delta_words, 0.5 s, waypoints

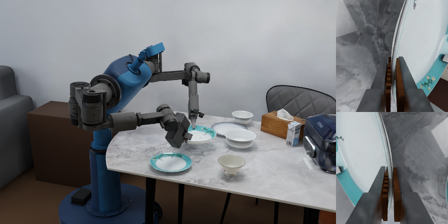R 82 723 1586, 35 73 58, -39 68 -62, 3. L 132 724 1763, -1 73 -68, 1 -68 -73, 3. Base. Head 0 67. Camera 796, 0 34 94, 100 0 0

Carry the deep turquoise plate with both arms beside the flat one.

R left 16 down 7 away 22 tipaway 0 close 3 L left 16 down 7 away 22 tipaway 0 close 3 B500500500 E500499
